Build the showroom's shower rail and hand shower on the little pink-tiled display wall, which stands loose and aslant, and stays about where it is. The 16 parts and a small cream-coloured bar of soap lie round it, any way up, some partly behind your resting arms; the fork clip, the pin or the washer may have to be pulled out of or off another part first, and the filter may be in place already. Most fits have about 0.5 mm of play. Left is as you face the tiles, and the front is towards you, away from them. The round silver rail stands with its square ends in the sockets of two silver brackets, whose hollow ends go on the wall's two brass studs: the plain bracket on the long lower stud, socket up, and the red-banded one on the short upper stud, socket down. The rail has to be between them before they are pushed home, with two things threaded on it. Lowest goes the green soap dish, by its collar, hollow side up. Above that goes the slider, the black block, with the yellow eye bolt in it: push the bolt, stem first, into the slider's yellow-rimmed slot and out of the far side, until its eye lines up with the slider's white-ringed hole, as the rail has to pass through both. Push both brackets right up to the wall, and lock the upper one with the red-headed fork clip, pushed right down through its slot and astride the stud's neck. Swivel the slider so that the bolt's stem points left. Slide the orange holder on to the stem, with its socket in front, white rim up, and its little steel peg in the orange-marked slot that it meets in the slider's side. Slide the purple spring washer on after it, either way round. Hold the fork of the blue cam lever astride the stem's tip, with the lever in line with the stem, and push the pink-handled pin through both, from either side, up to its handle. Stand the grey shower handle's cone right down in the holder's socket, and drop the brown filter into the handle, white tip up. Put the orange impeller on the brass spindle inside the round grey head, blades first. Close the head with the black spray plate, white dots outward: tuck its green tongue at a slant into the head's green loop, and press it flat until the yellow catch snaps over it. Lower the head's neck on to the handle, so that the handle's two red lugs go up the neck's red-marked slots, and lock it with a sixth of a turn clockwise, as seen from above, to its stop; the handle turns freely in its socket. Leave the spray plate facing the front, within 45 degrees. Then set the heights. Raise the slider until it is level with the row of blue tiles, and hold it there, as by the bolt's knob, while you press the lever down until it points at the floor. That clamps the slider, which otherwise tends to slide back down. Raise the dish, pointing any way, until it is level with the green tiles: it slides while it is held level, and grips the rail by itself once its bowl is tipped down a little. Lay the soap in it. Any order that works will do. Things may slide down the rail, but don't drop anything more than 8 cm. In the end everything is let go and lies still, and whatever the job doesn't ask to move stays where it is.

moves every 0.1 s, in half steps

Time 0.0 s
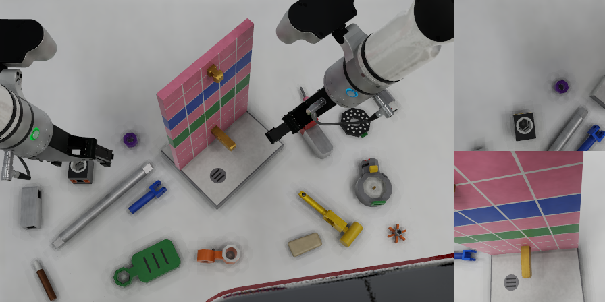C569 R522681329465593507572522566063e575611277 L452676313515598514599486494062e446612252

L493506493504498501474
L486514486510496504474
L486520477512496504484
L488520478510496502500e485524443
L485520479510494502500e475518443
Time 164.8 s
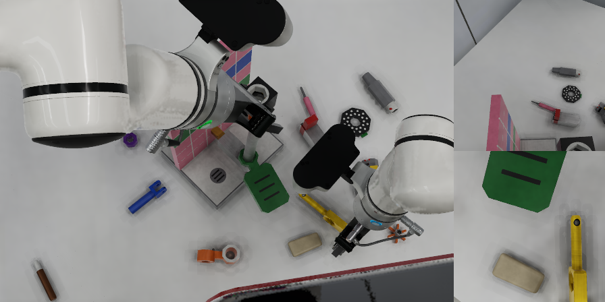C569 R548707295501600500566499575050e593598286 L509642318534586538572502431030e432551275

R500508498e504512490
R500508498
R498506498
R498506500
R498506500
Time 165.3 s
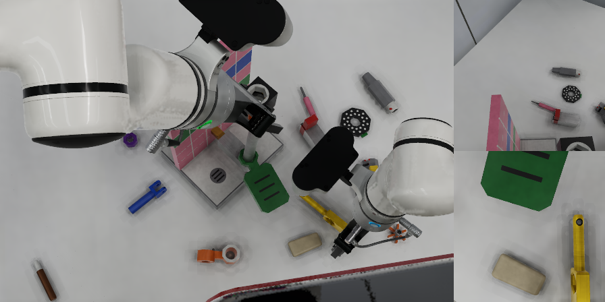C569 R548709295501600500566499575050e593600285 L509642318534586538572502431030e432551275

R500506500
R500504498
hold
hold
hold
hold
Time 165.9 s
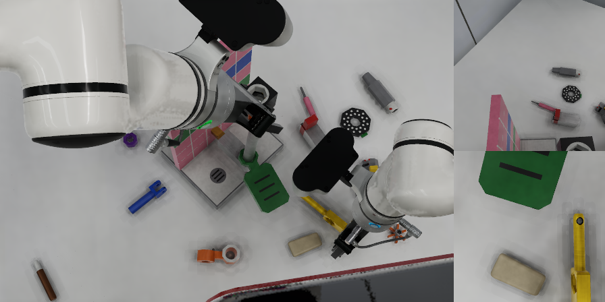C569 R548709295501600500566499575050e592600285 L509642318534586538572502431030e432551275

R498500500500500502460
R498500500500500502460
R500500500500500500462
R502500500500500500463
R502500500500500500463
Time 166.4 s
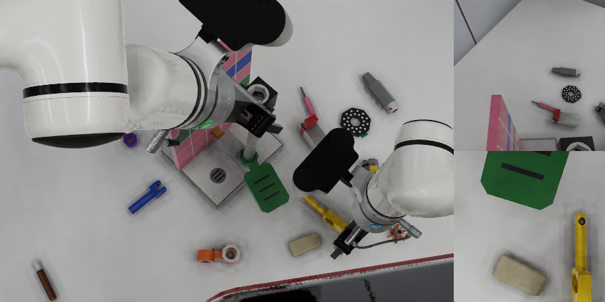C569 R548710295500600500566500575038e593600285 L509642318534586538572502431030e432551275

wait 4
R500478500
R500458500
R497446508501494504490
R498446512503488509490
R499440520508480515490
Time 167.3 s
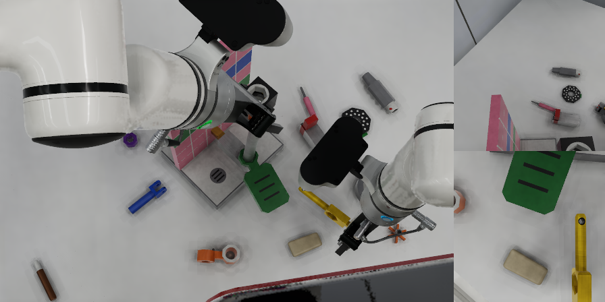C569 R547699295495600501561503579038e599594286 L509642318534586538572502431030e432551275

R498434526509474522490
R501434531510472522490
R502434537515474521490
R502436539515474519490
R501436541517474519490
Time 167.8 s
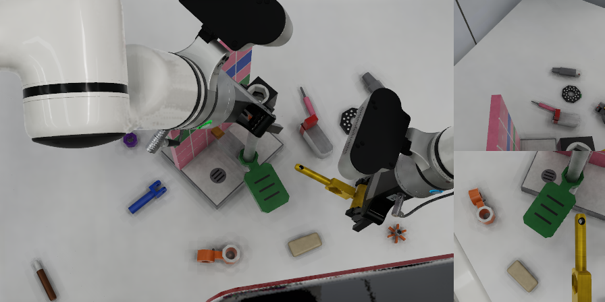C569 R545682303475597507536502593038e613581285 L509642318534586538572502431030e432551275

R503438543519476519490
R503440543519476517490
R503444545522476516490
R500444547524476516490
R500448547524478516490
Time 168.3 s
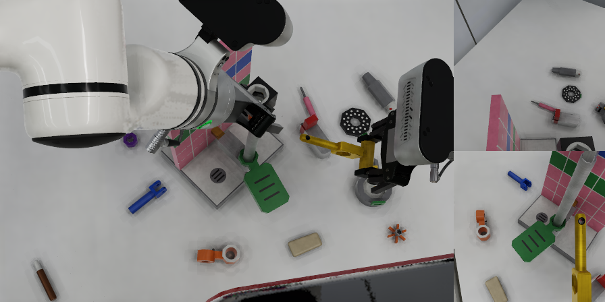C569 R544667313457589517512487598038e623570279 L509642318534586538572502431030e432551275

R500448549524480516490
R502452549526482515490
R500454551528484513490
R498460546528484513490
R498460546530484513490
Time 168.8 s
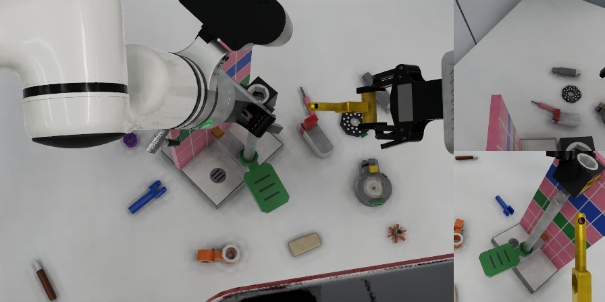C569 R543655325442577528494462592038e629568272 L509642318534586538572502431030e432551275

R499466542528488513490
R495470540528490513490
R492474535530490513490
R492476533532490514490
R491480529530492513490
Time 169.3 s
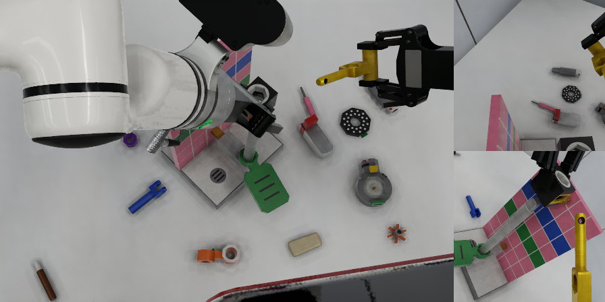C569 R542647335431560542488434574038e631579262 L509642318534586538572502431030e432551275

R489484527530494513490
R488486524531496511490
R486490522528498513490e475574457
R490494512519498509490
R490494512519502509490
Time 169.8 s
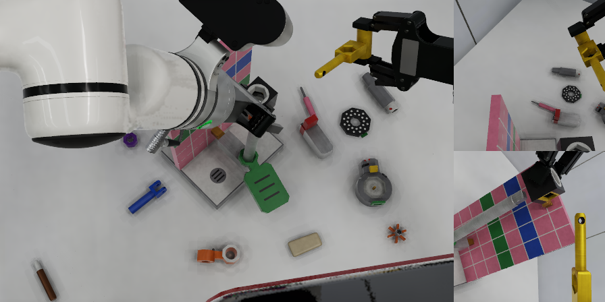C569 R540643341425542552489416553038e627596253 L509642318534586538572502431030e432551275

R487490518531500509490
R488498510517500509490
R487500508514502511490
R486492514531502507490
R489498506517504509490
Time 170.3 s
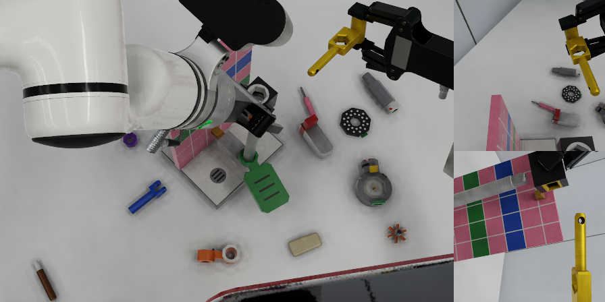C569 R537642344424525560493405531038e615610245 L509642318534586538572502431030e432551275

R483500503516504511490
R488496512529504507490
R485502506517504509490
R483498503515504509490
R487498506523506506490
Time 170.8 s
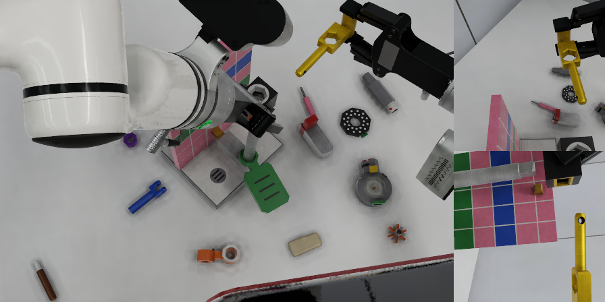C569 R535641346425510566496401510038e603618241 L509642318534586538572502431030e432551275

R483502503521506508490
R482502499513504508490
R485498495507502507490e486506500
R487498496505502505490e494502499
R492502497506502503490
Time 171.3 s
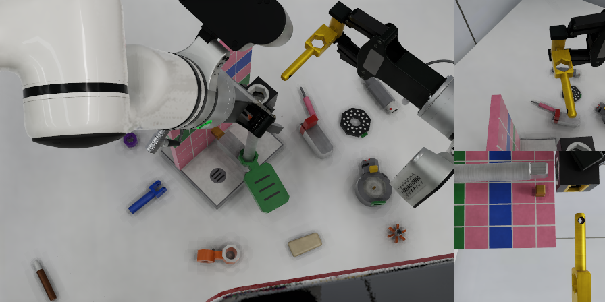C569 R532641346427499568500400499038e596621240 L509642318534586538572502431030e432551275

R496504499506502501490
R492500497
R492498497
R493498495
R493500495e513496496
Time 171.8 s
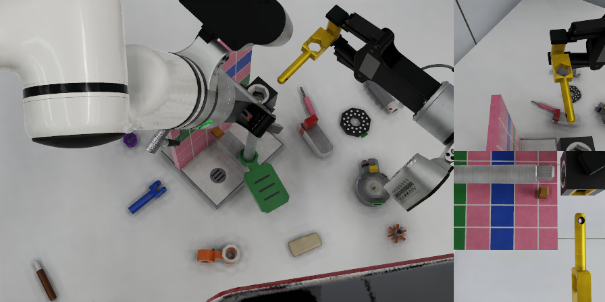C569 R530641345427498568500400497038e594622240 L509642318534586538572502431030e432551275

R493500495e516496499
R498500498
R498500498
R497500495
R495500495
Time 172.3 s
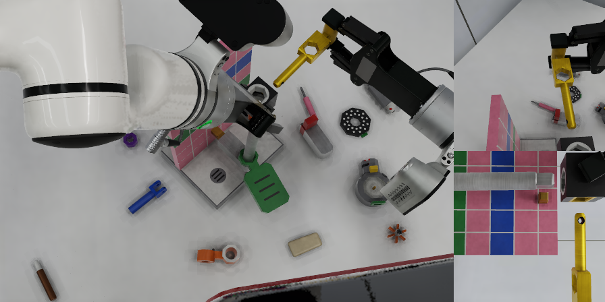C569 R530641344427498569500400497038e596621239 L509642318534586538572502431030e432551275

R493500495
R493500495e511496498
R496500497e512496500
hold
hold
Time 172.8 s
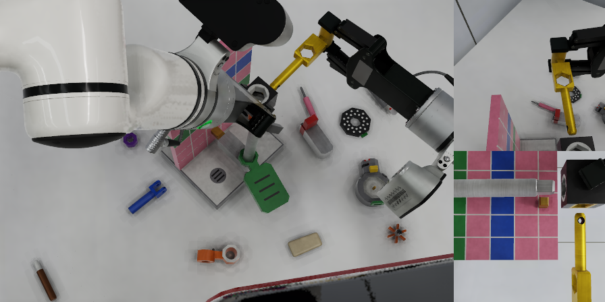C569 R529641343427498569500400497038e597621239 L509642318534586538572502431030e432551275

hold
hold
hold
R498498498498502502490
R498496498
R496498497
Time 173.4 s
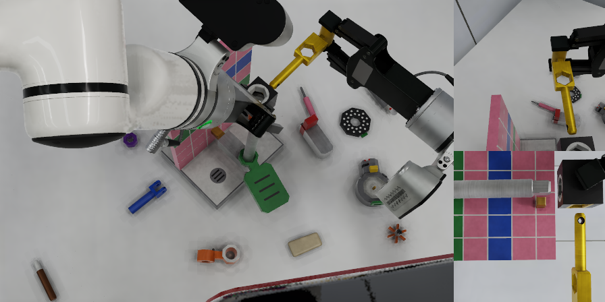C569 R529641343428498569501400498038e597621238 L509642318534586538572502431030e432551275

R496500497
R497502495
R497502495
R496500497e512496500
R496500497e514496500
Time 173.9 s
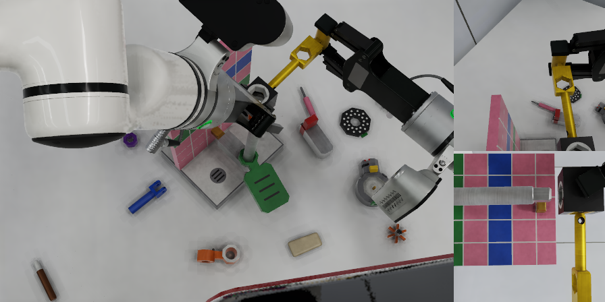C569 R527641342428498569501400498038e598621237 L509642318534586538572502431030e432551275

hold
R500500500
R498500498
hold
R498500498
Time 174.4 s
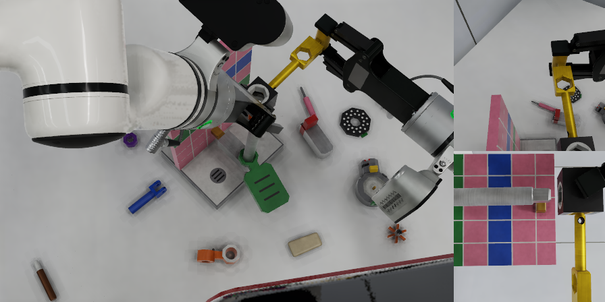C569 R527641342428498569501400498038e598621237 L509642318534586538572502431030e432551275

hold
R496500497
R498502498
R497502495e512496500
R497500495e514494500
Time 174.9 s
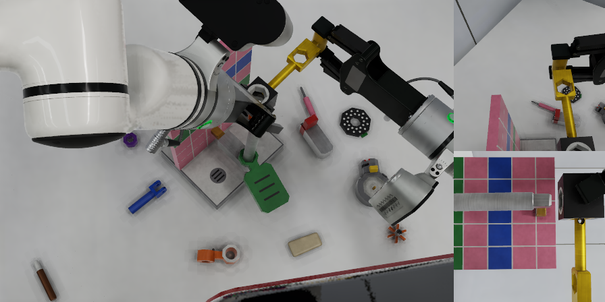C569 R526641341428498569501400498038e599620237 L509642318534586538572502431030e432551275

hold
R500500500
R498502498
R496500497
R497500495
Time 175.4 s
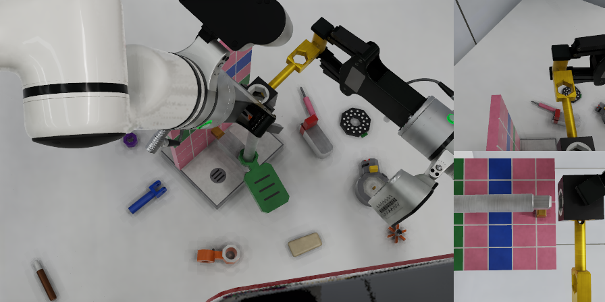C569 R526641340428498569501400498038e600620237 L509642318534586538572502431030e432551275

R495500495
R495502495
R495500495
R497500495
R497500495
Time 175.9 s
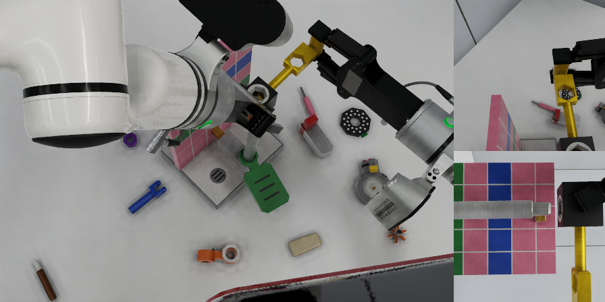C569 R525641339428498569501400498038e600620236 L509642318534586538572502431030e432551275

R495502495e510496502
R496500497e512496502
R500500500
R498500498
hold
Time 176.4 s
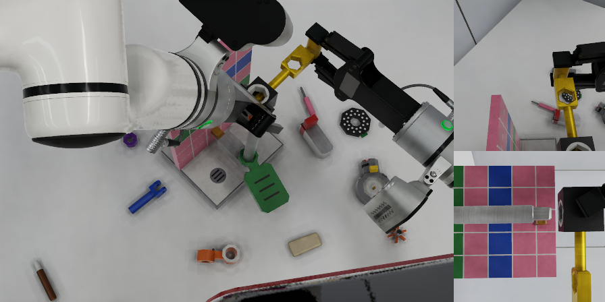C569 R525641339428498569501400498038e601620236 L509642318534586538572502431030e432551275

R497500495
R495500495
R495500495
R495500495
R497500495
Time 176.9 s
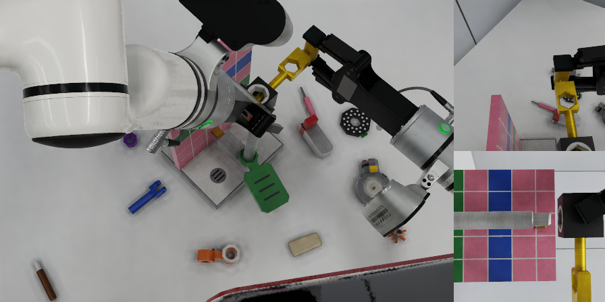C569 R524641338428498569501400498038e600620235 L509642318534586538572502431030e432551275

R496502497
R496502497
R495502495e508496501
R495502495e510496502
R498500498
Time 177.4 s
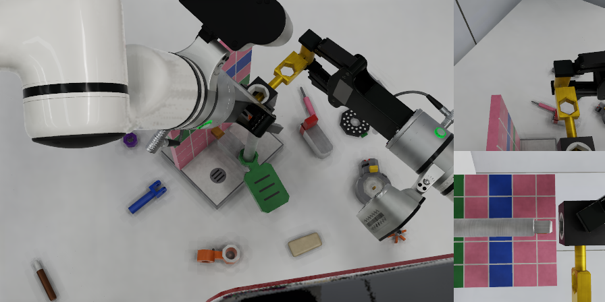C569 R523641337428498569501400498038e601619235 L509642318534586538572502431030e432551275

R498500498
R495500495
R497500495
R497500495
R497500495
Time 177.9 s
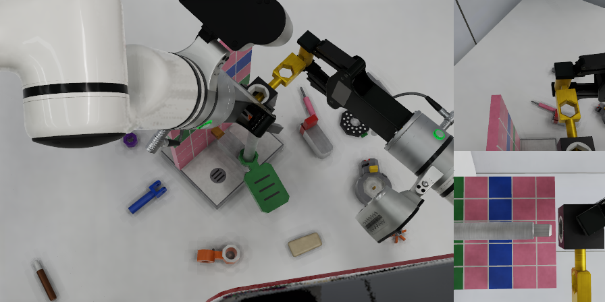C569 R522641336428498569501400498038e601619234 L509642318534586538572502431030e432551275

R495500495
R495500495
R495500495
R495500495
R493500495
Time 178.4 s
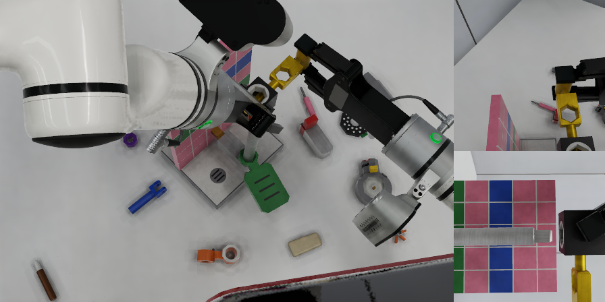C569 R521641335428498569501400498038e600620234 L509642318534586538572502431030e432551275

R493500495
R497500495e508496501
R497500495e510496502
R496500497
R495500495
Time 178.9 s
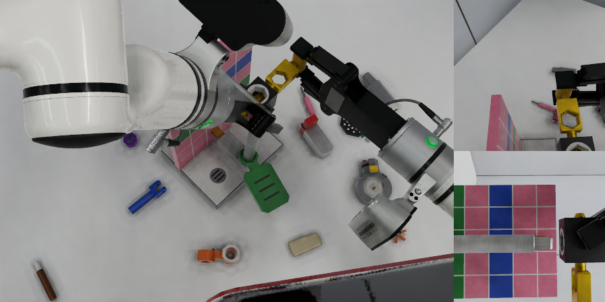C569 R520641334428498569501400498038e601619233 L509642318534586538572502431030e432551275

R495500495
R495500495
R495500495
R495500495
R495500495
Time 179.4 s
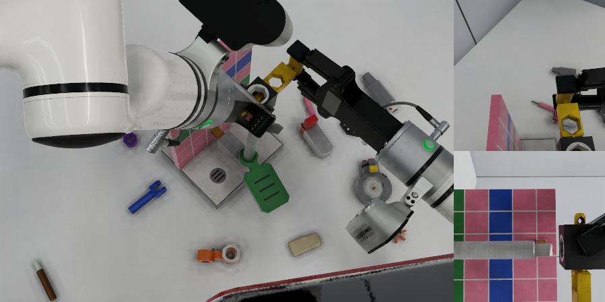C569 R519641333428498569501400498038e601619233 L509642318534586538572502431030e432551275

R495500495
R495500495
R495500495
R495500493
R495500493
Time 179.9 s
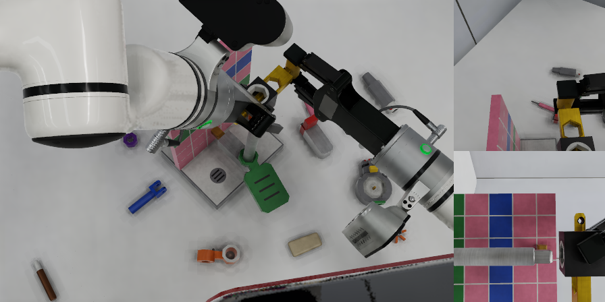C569 R518641332428498569501400498038e600620232 L509642318534586538572502431030e432551275

R495500495e506498501
R495500495e508498503
R497500495
R495500495
R495500495
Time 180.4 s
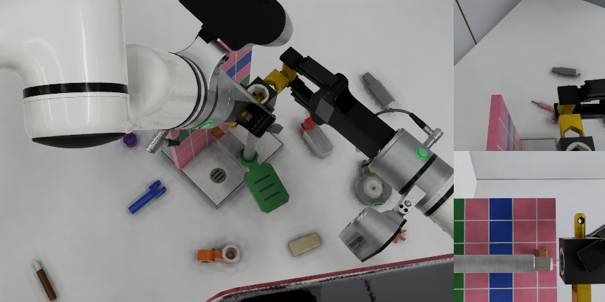C569 R517641331428498569501400498038e601619232 L509642318534586538572502431030e432551275

R495500495
R495500495
R495500495
R495500495
R495500495
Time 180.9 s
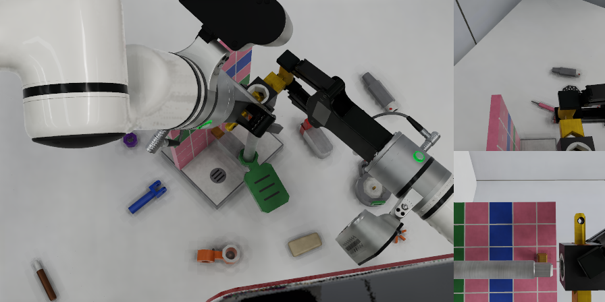C569 R516641330428498569501400498038e600620231 L509642318534586538572502431030e432551275

R493500495
R495500495
R493500493
R493500493
R493500495e506498501
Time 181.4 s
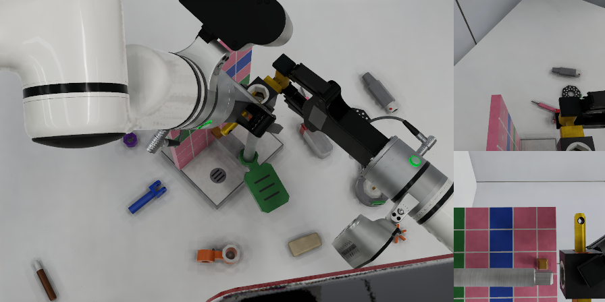C569 R515641329428498569501400498038e600620230 L508642318534586538572502431030e432551275

R495500495e508498503
R497500495
R497500495
R495500495
R495500495
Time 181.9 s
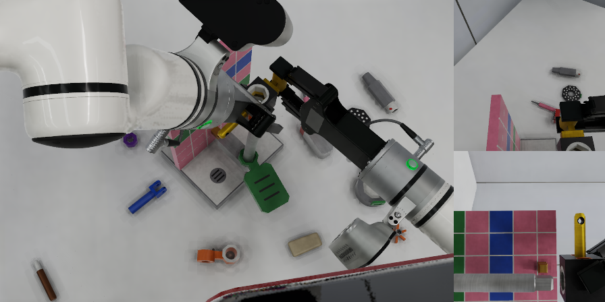C569 R514641328428498569501400498038e600619230 L509642318534586538572502431030e432551275

R497500495
R496500497
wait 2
R498500500500500500514
R498500500500500500512
R498500500500500500510
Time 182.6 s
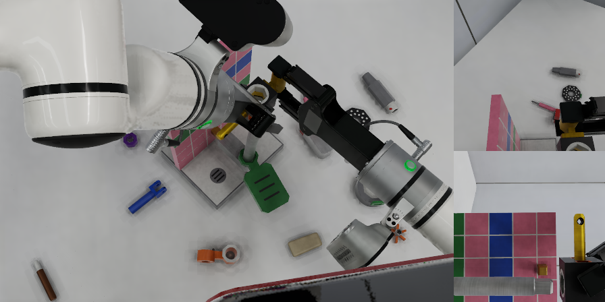C569 R513641327428498569501400498048e600619230 L509642318534586538572502431030e432551275

R500500500
hold
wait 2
R510502491
R519502483
R524502478
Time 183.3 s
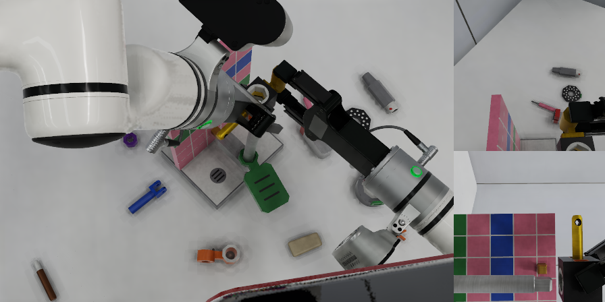C569 R516641325428498569501400498049e601619228 L509642318534586538572502431030e432551275

R514500486
R514500486
R519498483
R519502485
R515498494495486493500
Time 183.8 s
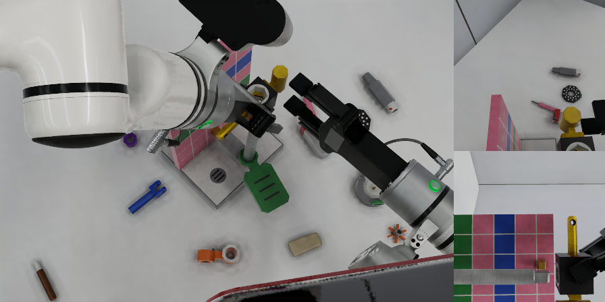C569 R519641322427499568501400499049e605616226 L509642318534586538572502431030e432551275

R514494500491474490500
R514490514494470485500
R507492521494470485500
R503490519497480491500
R503494521497484491500
